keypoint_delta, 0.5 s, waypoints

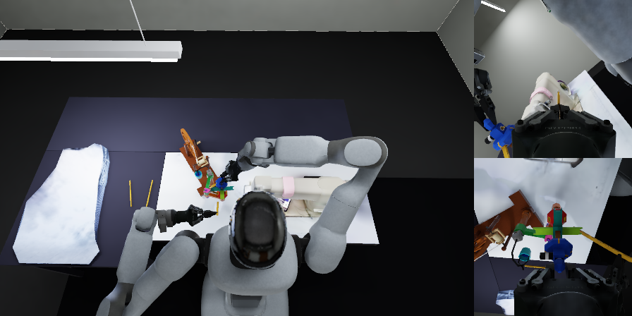R -72 1077 507, -53 85 0, 6 4 -100, 19. L -98 1133 371, 97 17 15, -1 69 -73, 3. Camera 1427, 0 87 50, 100 0 0

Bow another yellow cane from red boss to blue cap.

R500500500501501481499499519 L513503516501494494501500487
